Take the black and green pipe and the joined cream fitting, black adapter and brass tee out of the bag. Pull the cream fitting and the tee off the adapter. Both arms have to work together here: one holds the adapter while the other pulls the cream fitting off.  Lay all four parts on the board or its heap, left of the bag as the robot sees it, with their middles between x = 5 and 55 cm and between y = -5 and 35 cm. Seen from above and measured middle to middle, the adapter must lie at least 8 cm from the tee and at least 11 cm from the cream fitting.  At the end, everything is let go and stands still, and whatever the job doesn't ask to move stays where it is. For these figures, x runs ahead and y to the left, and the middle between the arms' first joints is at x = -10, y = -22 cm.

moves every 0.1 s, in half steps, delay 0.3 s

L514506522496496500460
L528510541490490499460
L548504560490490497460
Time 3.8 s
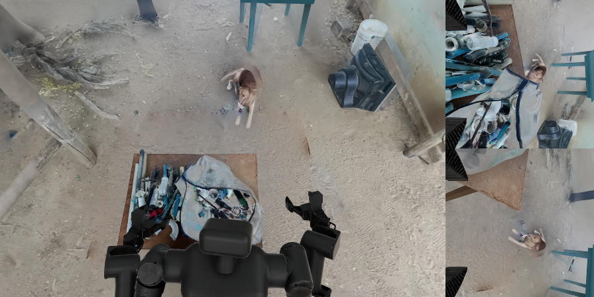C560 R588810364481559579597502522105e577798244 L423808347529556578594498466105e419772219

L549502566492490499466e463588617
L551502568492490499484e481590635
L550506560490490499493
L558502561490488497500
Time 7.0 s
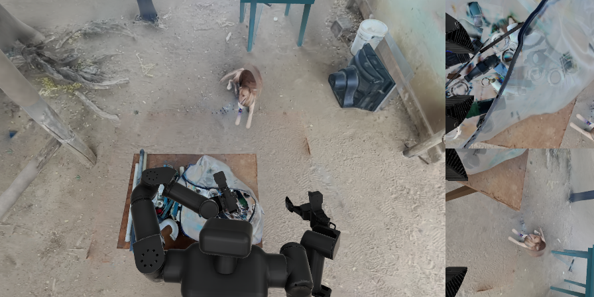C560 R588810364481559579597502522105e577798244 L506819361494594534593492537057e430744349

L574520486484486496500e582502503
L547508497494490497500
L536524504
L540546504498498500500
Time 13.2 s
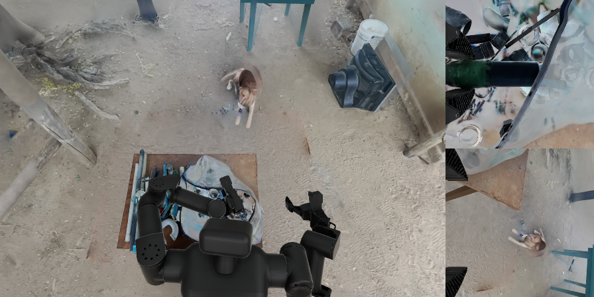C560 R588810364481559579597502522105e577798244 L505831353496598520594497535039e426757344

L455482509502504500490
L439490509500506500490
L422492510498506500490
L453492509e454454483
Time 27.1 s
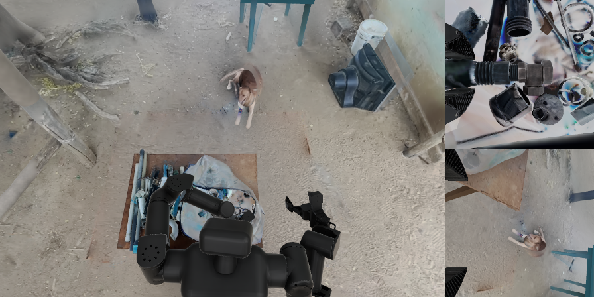C560 R588810364481559579597502522105e577798245 L501859319483599497562508422038e442758346

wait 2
L500496502494498495490
L502494502489498491490
R485496508498492502460 L502490504480494484490
R470494517493484505460 L505486507474492477490e442502494
R453488529491476507460 L504484515474490477490e439506489
R444484536489470509470 L507482509472488477490
R438482535489466509487e579480583 L507482507471488475490
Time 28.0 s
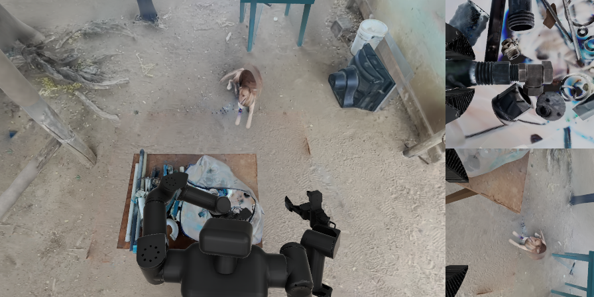C560 R585809365476560576596504528089e581797248 L501857319494598483564491424038e436757346

R440482532487468509495 L503484510471490475490
R441484524487468509500 L503484510472490477490
R437484519489466509500 L505484509472490477490
R434486511489482511500 L505486507474490479490
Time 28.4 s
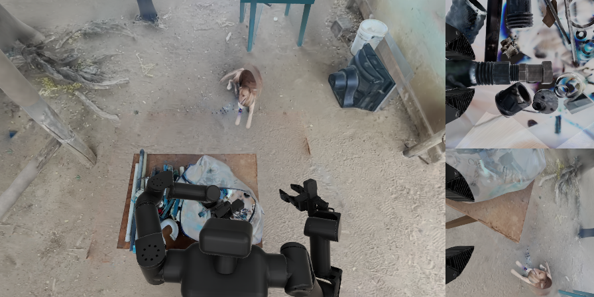C560 R572807371456564563587514547059e594794262 L501854319513592463565463433038e426758344

R431486504489498513500 L503488508478492481490
R426482500490502515500 L505488507482492484490
R440484493489508513500e544464521 L503482510485490486490
R437482485487512513500e534472518 L499478512489488487490
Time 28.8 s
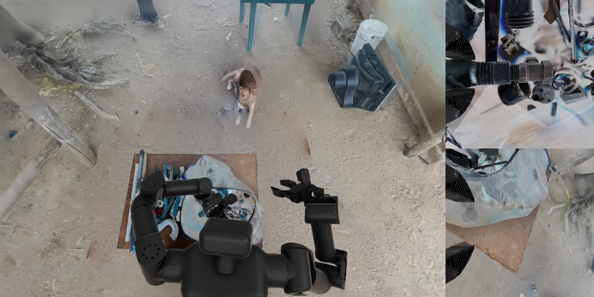C560 R557804373441564550577526558059e601791274 L502852320529580448561443445038e421760342

R420478475484512518500e510490519 L498476516492486485490e464508482
R440478481488510515500e511490509 L501484508495492489490
R438480477488510515500 L497472512501488492490
R436488477488508515500 L492458519505480491490
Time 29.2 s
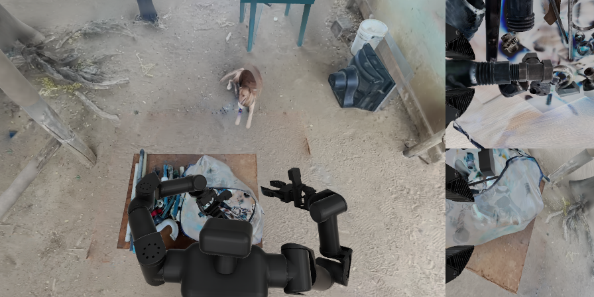C560 R547803371439562549577534554059e603789277 L501848322540573444559433455038e416761339

R428490476488506517500e522484480 L485452528509476491490
R458498483493504509500e543466477 L494468515505486494490
R460508475491502505500 L496468514505488492490
R443500474489504509500 L491460523507482491490
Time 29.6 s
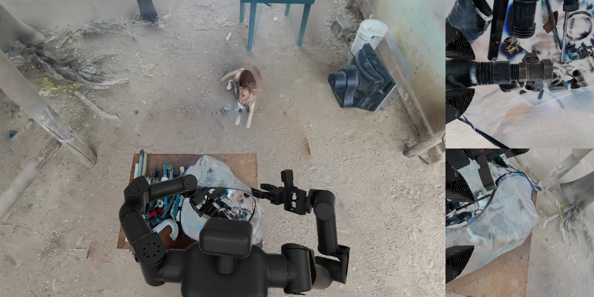C560 R534799367435558549576547546059e603789277 L499843326550572452561431461038e406759335

R427494468489504513500 L485452528509476491490
R454496479493502509500 L492468515505486494490
R452496479493504509500 L490472515505486492490
R442492479491506511500 L487468523507480491490
